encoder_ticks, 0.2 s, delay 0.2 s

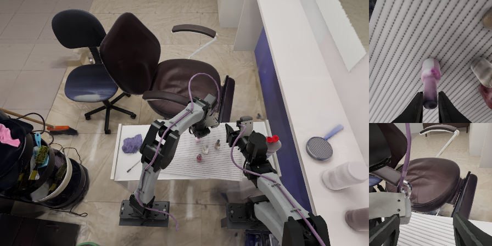R joints 11 57 20 21 -6 6, 329 -145 201, 91 29 -29, 27 -96 -13, 52. L joints -34 123 98 -65 0 27, 342 0 80, 1 0 -100, -88 -48 -1, 15. Camera -82 35 974, 47 3 -88, 3 -100 -2
2177,2696,2272,2283,1975,2113,52,1663,3446,3161,1314,2044,2358,15

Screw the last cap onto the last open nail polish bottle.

2177,2696,2272,2283,1975,2113,52,1662,3453,3133,1342,2042,3036,0
